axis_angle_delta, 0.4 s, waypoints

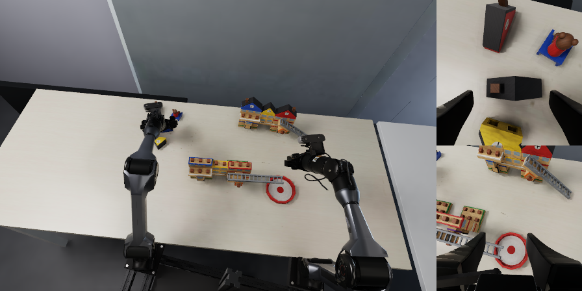R 346 -218 247, 57 25 -78, 24 -96 -14, 56. L 551 362 64, 47 16 -87, 30 -96 -1, 97. Camera -120 43 1056, 51 3 -86, 10 -99 3

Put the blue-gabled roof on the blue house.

right position: 0.0 0.0 0.0; gripper: 5.5
left position: 1.5 -0.2 -4.1; rotation: -0.75 -0.43 -0.50 1.3; gripper: 9.7
